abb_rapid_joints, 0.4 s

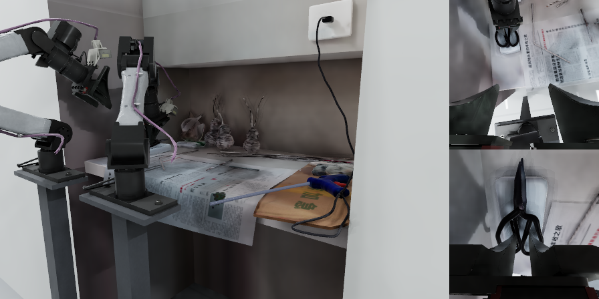R joints 44 138 122 -55 6 41, 370 192 51, 30 15 -94, 6 -99 -14, 21. L joints 5 22 43 -56 11 7, 163 160 202, 82 -12 -56, -15 -99 0, 87. Camera -408 -727 258, 79 58 -20, 59 -81 0
T_ROB_R: MoveAbsJ [44.3,137.9,121.7,-55.2,5.7,40.7], vmax, fine, tool0;
T_ROB_R: g_MoveTo 20.5;
T_ROB_L: MoveAbsJ [4.6,22.5,43.5,-56.1,10.5,7.4], vmax, fine, tool0;
T_ROB_L: g_MoveTo 87.0;

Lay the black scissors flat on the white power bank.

T_ROB_R: g_MoveTo 33.1;
